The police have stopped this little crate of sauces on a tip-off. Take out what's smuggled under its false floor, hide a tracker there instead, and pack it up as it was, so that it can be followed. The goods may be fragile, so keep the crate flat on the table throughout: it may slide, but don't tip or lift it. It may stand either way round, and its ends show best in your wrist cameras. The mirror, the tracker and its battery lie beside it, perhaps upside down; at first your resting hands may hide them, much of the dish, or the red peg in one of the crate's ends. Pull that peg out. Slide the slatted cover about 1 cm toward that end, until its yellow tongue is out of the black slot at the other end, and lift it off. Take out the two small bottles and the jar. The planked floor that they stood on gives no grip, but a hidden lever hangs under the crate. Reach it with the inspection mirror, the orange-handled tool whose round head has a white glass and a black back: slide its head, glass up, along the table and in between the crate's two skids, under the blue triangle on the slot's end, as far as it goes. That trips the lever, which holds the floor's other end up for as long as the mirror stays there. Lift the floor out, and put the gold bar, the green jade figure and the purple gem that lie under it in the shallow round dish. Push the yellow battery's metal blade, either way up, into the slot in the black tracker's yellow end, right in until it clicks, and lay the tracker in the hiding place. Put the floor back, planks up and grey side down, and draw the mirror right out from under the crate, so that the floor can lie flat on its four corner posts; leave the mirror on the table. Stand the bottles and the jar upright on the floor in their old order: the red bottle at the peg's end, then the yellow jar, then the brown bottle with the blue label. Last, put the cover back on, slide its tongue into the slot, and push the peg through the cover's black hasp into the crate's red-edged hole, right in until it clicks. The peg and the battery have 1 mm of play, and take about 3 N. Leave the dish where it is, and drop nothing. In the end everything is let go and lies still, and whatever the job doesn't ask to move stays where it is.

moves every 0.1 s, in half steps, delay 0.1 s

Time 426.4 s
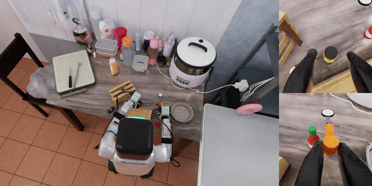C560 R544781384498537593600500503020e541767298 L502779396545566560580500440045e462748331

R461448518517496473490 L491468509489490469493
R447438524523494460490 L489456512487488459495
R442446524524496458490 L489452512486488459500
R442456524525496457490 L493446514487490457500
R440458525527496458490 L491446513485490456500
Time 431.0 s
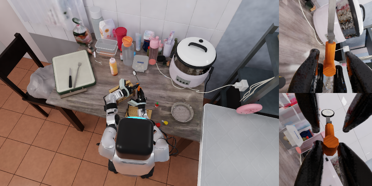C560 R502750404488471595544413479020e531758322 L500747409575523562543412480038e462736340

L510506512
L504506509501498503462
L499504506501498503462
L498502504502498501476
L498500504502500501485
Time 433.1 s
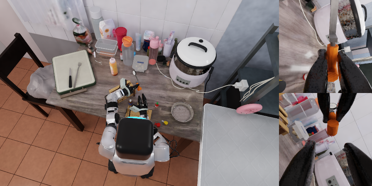C560 R504755394487478597547413487041e536763313 L501748411575523562544413480015e462733341

R516502479473486513500 L469516464503520524490
R526512475461484518500 L458522451503526533490
R528514476459484522500 L455526447503530538490
R528514476459484522500 L459528445501530537490
R528514476458484521500 L456530445501530537490
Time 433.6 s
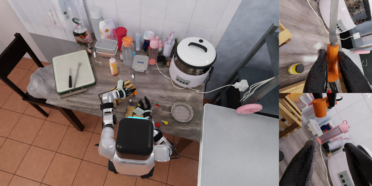C560 R508756388478498597555417511041e543764307 L494752403578537551556423471015e456735340

R528514476458484521500 L459528445501530537490
R529516475458484521500 L455528447501530537490
R530518473458484521500 L458530446501530537490
R530516473458484521500 L455532447501530537490
R530516473458482521500 L457530453502530535490
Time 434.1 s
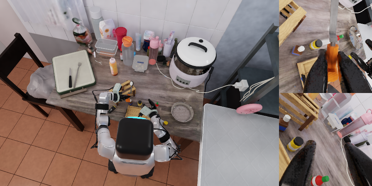C560 R514760383464524590562433542041e551761305 L484757392575557534566440456015e447734338

R530518473456482520500 L455530456502528535490
R530516473457484518500 L454530462502528535490
R530514473458484519500 L454530467502528535490
R532516474456486520500 L451530472502528535490
R534516475456486520500 L452526475502528535490
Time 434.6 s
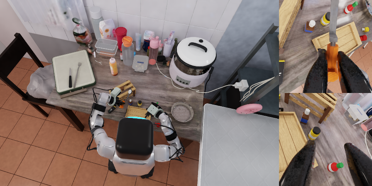C560 R519763377449544574561458567041e557757305 L475764382563575518568458440015e439730336

R532516474456486520500 L451524481504528536490
R533516472456484520500 L450524483504528536490
R528512476466488518500 L448526486504526536490
R523506483474492516500 L447526490504526536490
R515502488482494513500 L447524493506526535490
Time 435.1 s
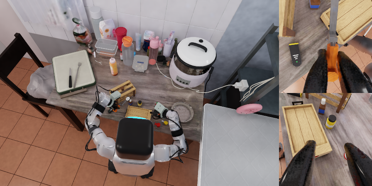C560 R525766373437556554556485582041e561752307 L466769377546588507562474426015e435726335

R515500492484496510500 L446524494506528535490
R514500494487498507500 L446524494506528535490
R512498495490498506500 L447524497506526537490
R508500493493498505500 L447530497506526537490
R509498496495500504500 L450534496506526537490
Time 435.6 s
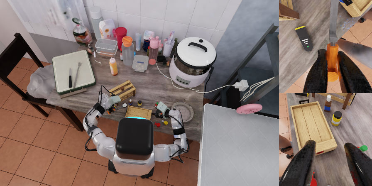C560 R527767371432558545553497585041e562751308 L456776373520598500546490412015e434725334

R508496497 L463524501506516523490
R507496499 L478526504506506514490
R507496499 L489528508505500507490e503508499
R507496499 L494532508506500505490
R507496499 L495528506
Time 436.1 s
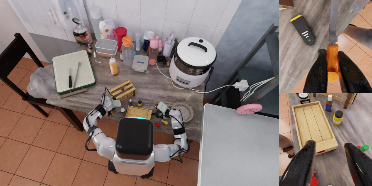C560 R527767370431558544552498585041e563750308 L451782372506600499535497407015e434726334

R504496500 L496522507
L494518508504498502490
L494516508
L494516508
L492516507505496503490
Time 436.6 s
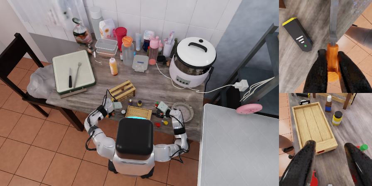C560 R527767370431557544553499585041e563750308 L452788371505600499534497406015e435728334

L491512509505496503490
L490506511505496503490
L490502511
L491500509
L491498509
